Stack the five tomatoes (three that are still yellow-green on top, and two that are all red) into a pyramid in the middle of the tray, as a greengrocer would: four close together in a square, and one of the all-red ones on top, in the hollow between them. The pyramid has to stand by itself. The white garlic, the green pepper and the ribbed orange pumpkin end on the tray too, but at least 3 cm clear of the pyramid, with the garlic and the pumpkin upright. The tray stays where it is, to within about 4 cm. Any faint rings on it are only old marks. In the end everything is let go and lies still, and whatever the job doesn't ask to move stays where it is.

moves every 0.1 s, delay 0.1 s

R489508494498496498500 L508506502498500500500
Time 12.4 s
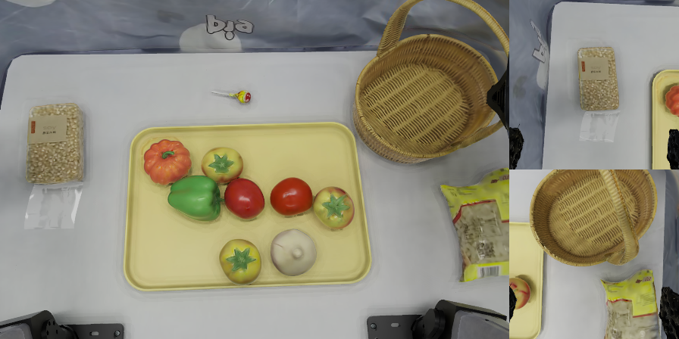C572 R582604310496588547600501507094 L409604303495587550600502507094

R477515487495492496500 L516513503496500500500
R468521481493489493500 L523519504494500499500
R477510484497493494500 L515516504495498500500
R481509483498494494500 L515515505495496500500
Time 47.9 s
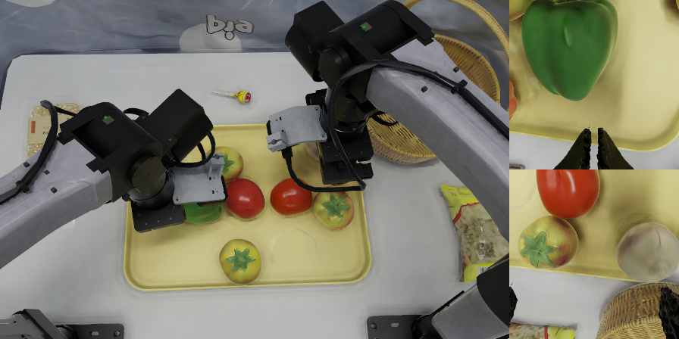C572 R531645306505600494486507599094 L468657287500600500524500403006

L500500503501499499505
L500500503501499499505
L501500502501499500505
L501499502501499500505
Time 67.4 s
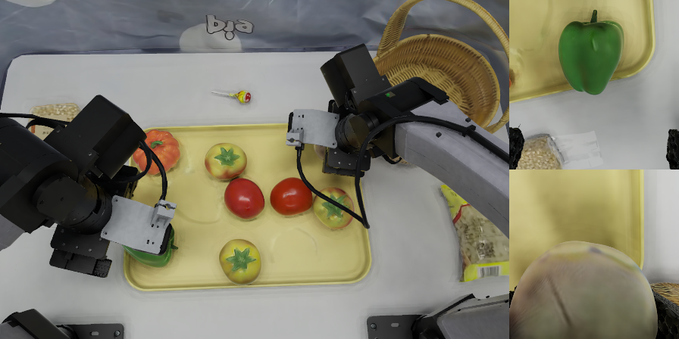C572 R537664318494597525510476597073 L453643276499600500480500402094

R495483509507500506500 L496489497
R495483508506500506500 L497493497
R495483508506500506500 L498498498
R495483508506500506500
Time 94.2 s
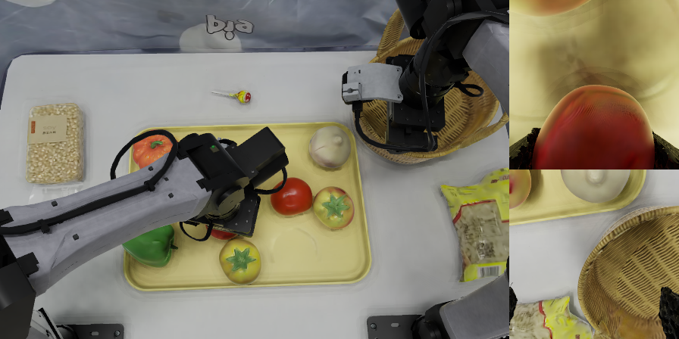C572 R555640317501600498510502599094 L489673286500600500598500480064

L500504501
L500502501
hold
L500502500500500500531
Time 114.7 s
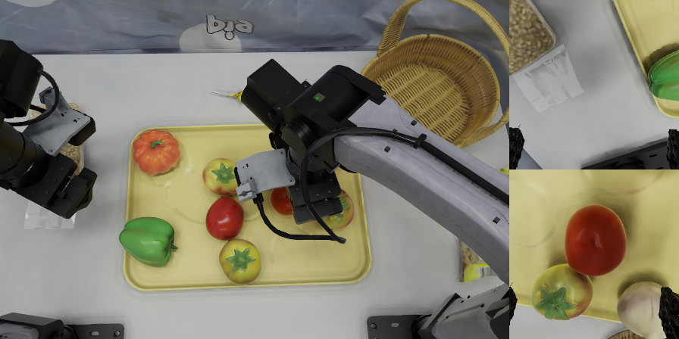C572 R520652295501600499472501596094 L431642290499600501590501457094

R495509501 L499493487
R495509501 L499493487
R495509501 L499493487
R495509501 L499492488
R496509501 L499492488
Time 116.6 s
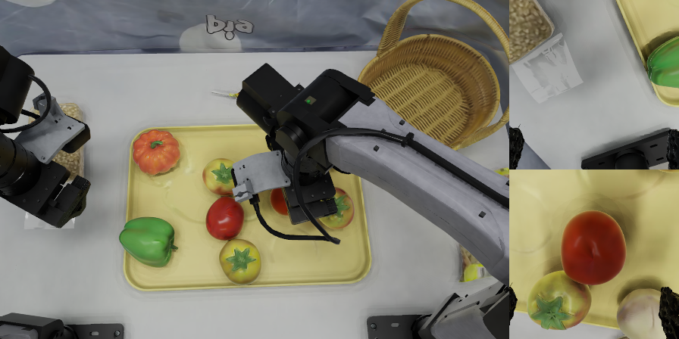C572 R519655295502600499473501596094 L430641287499600500590501456094

L502499500
L502499500
L502499500
R500515501 L502499500
R500527501 L502499500
R500535502 L502499500
R497525504
R495518506502499503500
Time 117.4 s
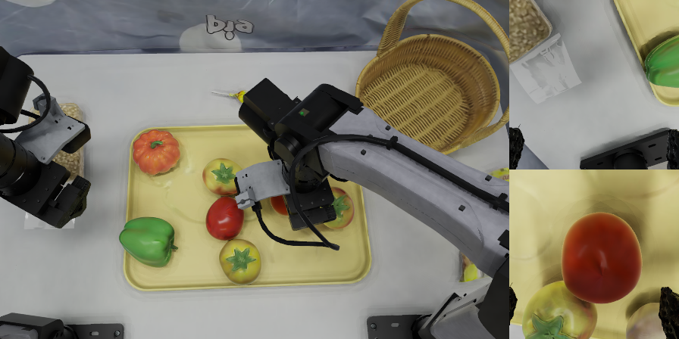C572 R520663294504600497473504596094 L430641287500600500590500456094

R494515506503499503500
R497516504502499502500
R498515504
R497512504
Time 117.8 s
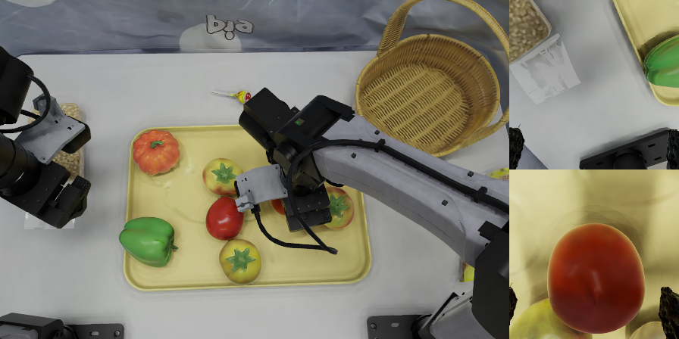C572 R519668295503600498473503596094 L431641287500600500590500456094

R497510504
R498509503
R499509502
R499509501
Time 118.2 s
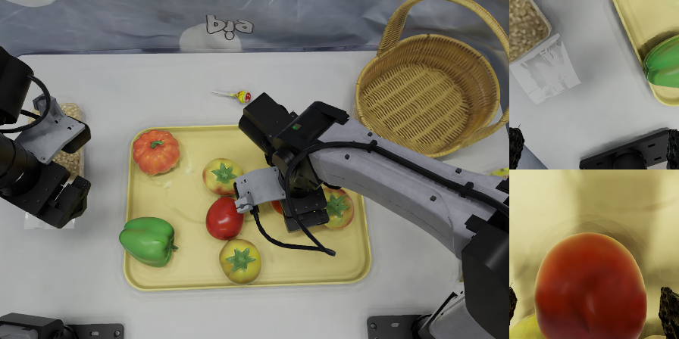C572 R519672296502600499473502596094 L431641287500600500590500456094

R499507501
R499504501
R499502501
hold
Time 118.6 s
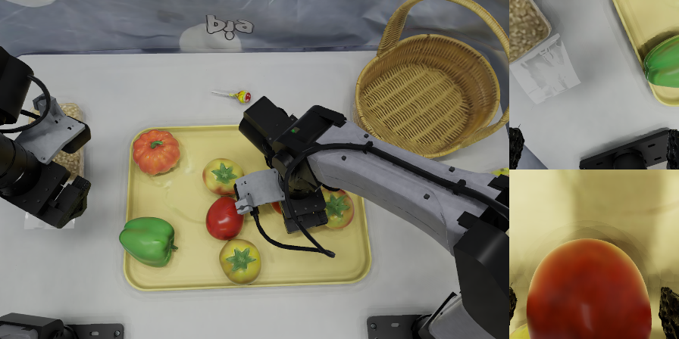C572 R519674296502600499473501596094 L431641287500600500590500456094

hold
hold
hold
R501500500500500500495
R500500500500500500495
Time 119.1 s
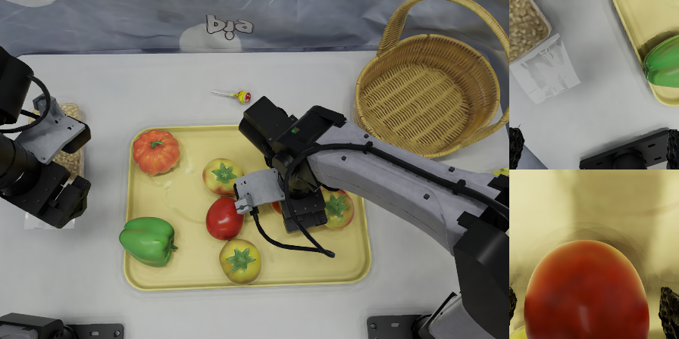C572 R519674296502600499473501596093 L431641287500600500590500456094

R500500500500500500490
R500500500500500500490
R500500500500499500490
R500500500500499500490
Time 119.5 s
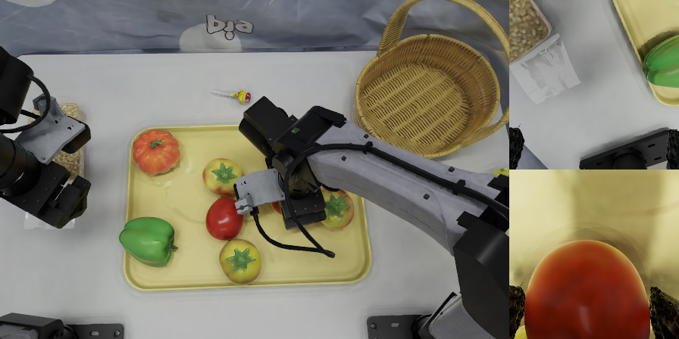C572 R519674296502600499473501596080 L431641287500600500590500456094

R500500500500500500490
R500500500500500500490
R500500500500500500490
R500500500500499500490
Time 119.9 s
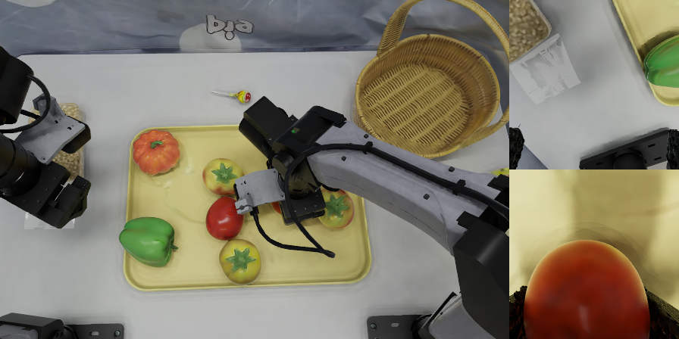C572 R519674296502600499473501596066 L431641287500600500590500456094

R500500500500499500490
R500500500500500500495
R500500500500500500495
R500485501500500500495 L514501497500496500500
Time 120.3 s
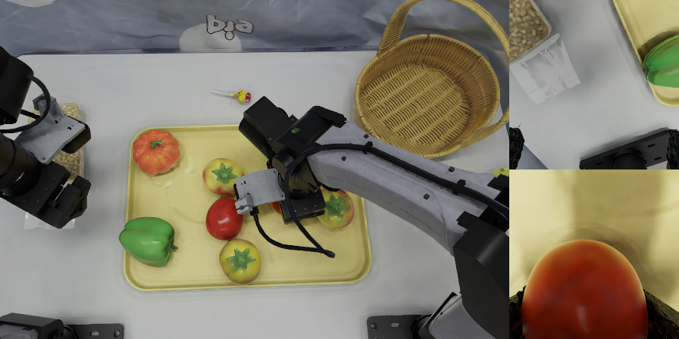C572 R519674296502600499473501596064 L431641287500600500590500456094

R500470502500500500505 L528501492500492500500
R500457502 L538502489500488500500
R500448509 L541503487500484500500
R503446513500500501500 L540505487499480501500
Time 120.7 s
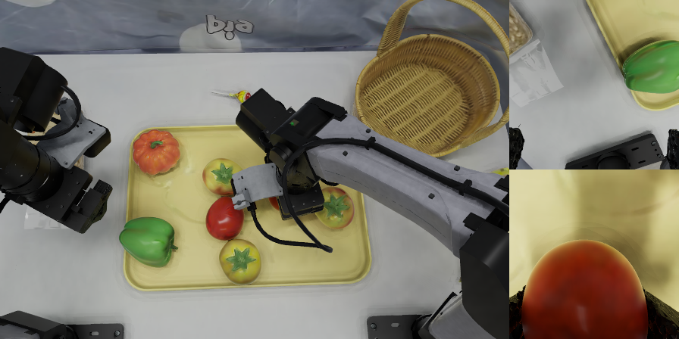C572 R517669297501600500473501596064 L440640285501600501591500458094

R506447514 L538506488499479501500
R508457523500499499500 L538506489499478501500
R509467528 L539507491499477501500
R508478531498499497500 L540508494499478501500
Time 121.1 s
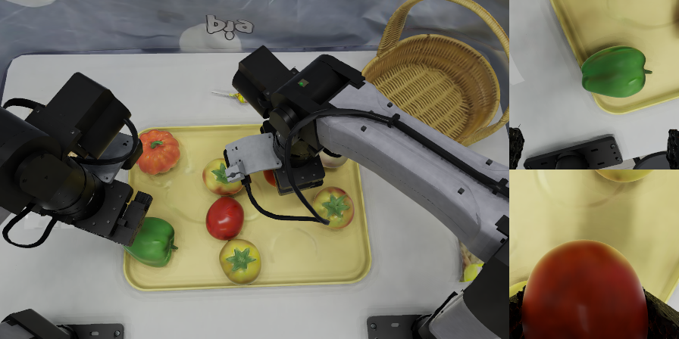C572 R515655305498600503473496596064 L453640279501600501595500470094

R508487534498499497500 L542508496500478501500
R507491536498498498500 L544507497501477500500
R506492538 L545507498502478500500
R505493539499498499500 L547507499502478500500
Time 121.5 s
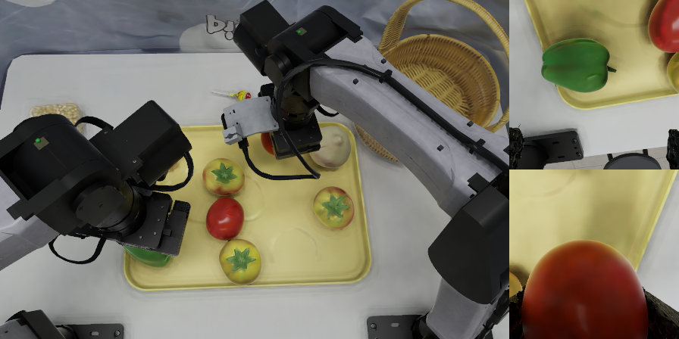C572 R514652318498600503474496596064 L465641274499600499599501485094

R505493539 L548508499502478500500
R505493537499498499500 L548508498502479499500
R506496538500498499500 L548512497502479499500
R508500535501498499500 L547514497502480499500
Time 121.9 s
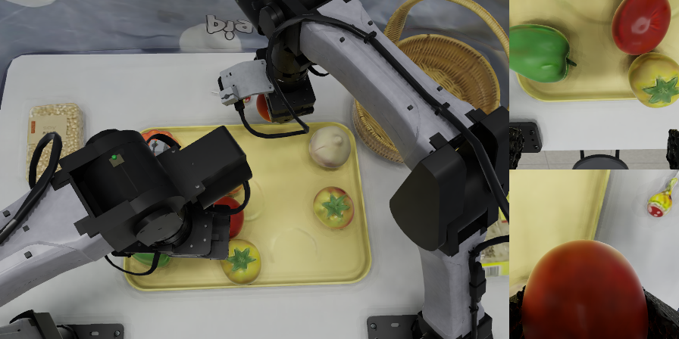C572 R512652333496600506473494596064 L478641271499600499600501501094

R508502532501499499500 L544516498502481500500
R508501522 L535515500502485499500
R508504514 L527518502502487499500
R509507508497499498500 L521521503502489499500
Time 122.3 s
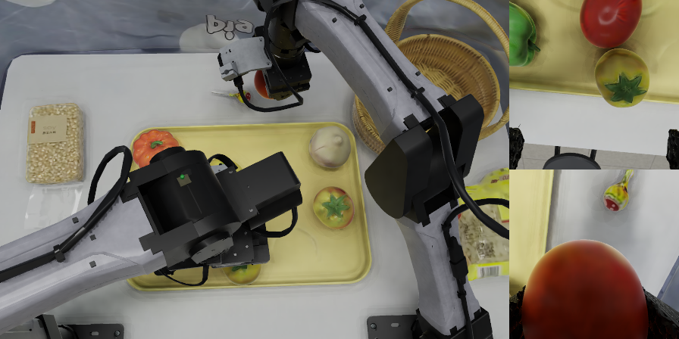C572 R511655344495600508473491596064 L488644269499600499599501514094

R509509507497499498500 L520524504502491500500
R509509508 L518525503501493500500
R509507506 L514525502501494501500
R508504506 L511525501500495501500
